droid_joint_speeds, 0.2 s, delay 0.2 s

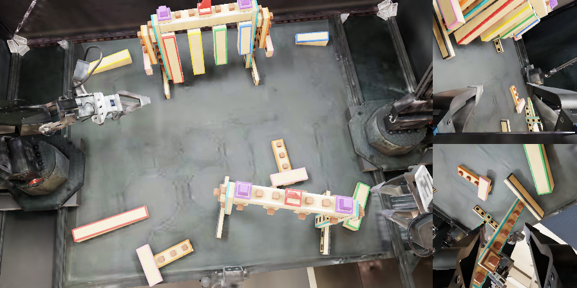R joints 88 -18 41 -38 81 66, -195 -331 179, 18 59 -79, -80 -37 -46, 54. L joints 20 -37 72 -5 -13 -60, 102 176 178, 33 -87 -37, -28 -46 84, 63. Camera -273 25 910, 32 -2 -95, -11 -99 -1

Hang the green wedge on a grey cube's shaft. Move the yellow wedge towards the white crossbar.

[-0.67, 0.26, 0.20, 0.78, -0.41, -1.51, 0.17, 0.74, 0.42, -0.42, -0.04, 0.69, -0.59, 0.00]
